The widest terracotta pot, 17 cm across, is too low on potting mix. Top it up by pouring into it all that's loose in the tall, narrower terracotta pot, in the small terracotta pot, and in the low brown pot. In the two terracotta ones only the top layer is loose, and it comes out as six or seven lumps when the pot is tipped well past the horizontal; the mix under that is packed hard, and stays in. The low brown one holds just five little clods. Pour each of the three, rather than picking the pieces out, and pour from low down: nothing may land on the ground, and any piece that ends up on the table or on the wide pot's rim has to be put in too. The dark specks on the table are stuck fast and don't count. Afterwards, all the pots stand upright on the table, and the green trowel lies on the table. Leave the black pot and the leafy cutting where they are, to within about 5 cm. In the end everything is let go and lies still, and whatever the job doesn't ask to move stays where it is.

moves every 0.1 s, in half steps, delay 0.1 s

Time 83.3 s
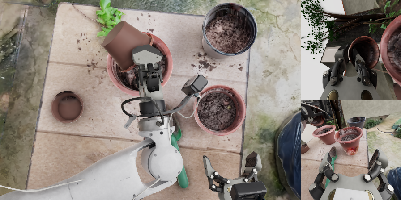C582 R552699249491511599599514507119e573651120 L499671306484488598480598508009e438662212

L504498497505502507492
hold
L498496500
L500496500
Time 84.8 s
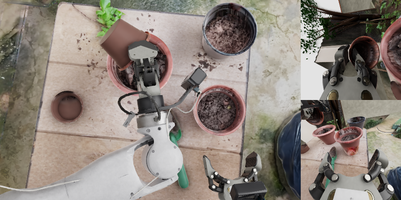C582 R552699249491511599599514507119e573651120 L496669308479498598490600500009e438661212

L468482517481490467492
L468486517481490467492
L468492515482490464492e520514462
L468496513484492464492e527516455
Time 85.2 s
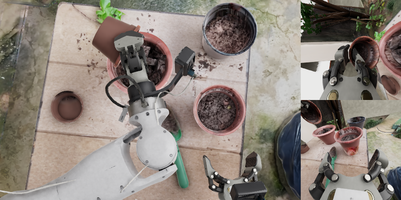C582 R552699249491511599599514507119e573651120 L489666311474517595514598487009e438662210

L461506508482490464492
L461504510482488464492
L463500510484490464492
L463502510484490464492e530506471
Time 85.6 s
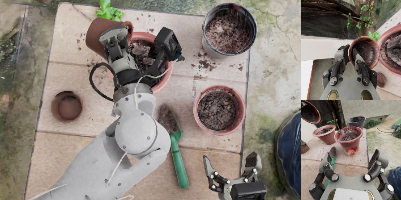C582 R552699249491511599599514507119e573651120 L483667313475535590538589477009e442664204

L461506508486490464492e535506468
L462510504486488462492
L460512504486488464492
L462512504486490464492
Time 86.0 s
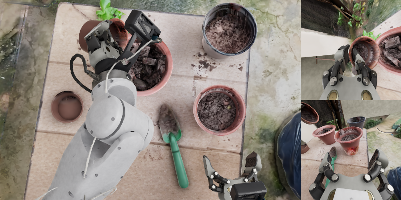C582 R552699249491511599599514507119e573651120 L476668315478548585558576472009e446665200

L462516502488490463492
L462518500488490463492e526500484
L465520499488490463492e524500484
L465520497490488461492
